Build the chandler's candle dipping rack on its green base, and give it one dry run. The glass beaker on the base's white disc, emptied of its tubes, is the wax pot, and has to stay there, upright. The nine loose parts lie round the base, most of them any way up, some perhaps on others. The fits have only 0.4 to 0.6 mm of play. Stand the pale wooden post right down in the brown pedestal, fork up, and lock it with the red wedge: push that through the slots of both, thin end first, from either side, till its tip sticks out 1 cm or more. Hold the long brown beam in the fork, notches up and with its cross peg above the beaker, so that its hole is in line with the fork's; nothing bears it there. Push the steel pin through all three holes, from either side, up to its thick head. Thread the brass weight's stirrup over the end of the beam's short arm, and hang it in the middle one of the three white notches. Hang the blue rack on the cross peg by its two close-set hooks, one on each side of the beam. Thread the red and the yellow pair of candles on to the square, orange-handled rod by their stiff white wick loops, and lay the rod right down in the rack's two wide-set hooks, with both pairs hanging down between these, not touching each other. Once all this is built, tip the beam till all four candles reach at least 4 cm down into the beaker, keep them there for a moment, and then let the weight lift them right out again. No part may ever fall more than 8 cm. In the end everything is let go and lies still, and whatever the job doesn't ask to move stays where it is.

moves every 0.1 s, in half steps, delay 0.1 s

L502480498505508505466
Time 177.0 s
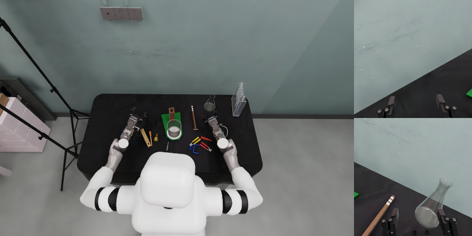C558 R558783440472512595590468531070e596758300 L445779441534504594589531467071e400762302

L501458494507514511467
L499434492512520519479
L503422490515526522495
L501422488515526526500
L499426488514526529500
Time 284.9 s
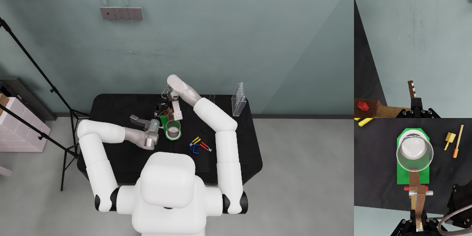C558 R498754428494598520402498481010e552683355 L480755437516514598502401513000e411693354

L496500498
L496500498
L496500500
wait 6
L502502502
L506500501
L508500503
L510500503
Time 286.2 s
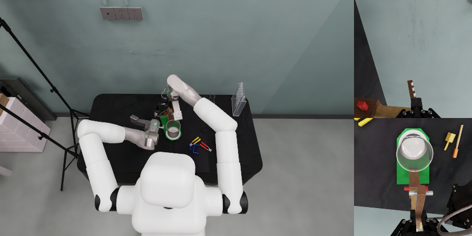C558 R498754428494598520402498481010e552683355 L480754437515513598502401513000e411693354

L512500501
L516500500
L510500501
L506500501
hold
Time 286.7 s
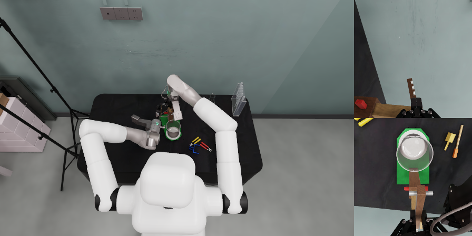C558 R498754428494598520402498481010e552683355 L482754438516513598502401513000e412693355

hold
L504500502
L508500501
L506500501
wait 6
R500500500500500500514
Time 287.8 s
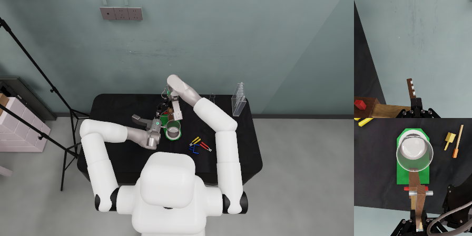C558 R498754428494598520402498481010e552683355 L483754438515513598502401513000e413694355

R500500500500500500513
R500500500500500500510
hold
hold
hold
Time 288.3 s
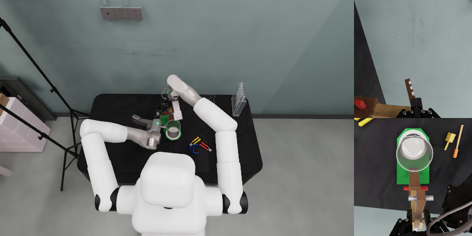C558 R498754428494598520402498481021e552683355 L483754438515513598502401513000e413694355

hold
R500486496 L487500492
R501472494 L476498485
R509452489 L454502473
R514442484502498500500 L436504470
R523444473508496501500 L426516471
R532450462513496505500e581436470 L425524477
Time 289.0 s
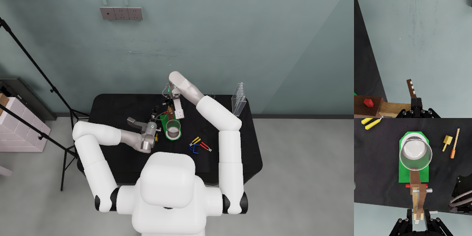C558 R499746425495598520402499480021e555678354 L477754433517513598502401513000e406693352

R531458460511496505500e577442467 L431526482
R532476452511498509513 L440526487e458512473
R525494439512500517513 L446524490e463516474
R521502441508500517508 L453528492
R506520447504500518500 L473518495
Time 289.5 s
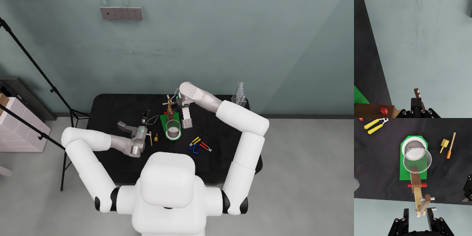C558 R507739413485594531403491479033e579668346 L462760429517512598502401512000e396694346

R492540449502504520500 L488508497
R490550447498504520500 L492502499
R483558456496502519500 L492502499
R478562466494504517500 L492502499
R474568467492504515500 L492502499
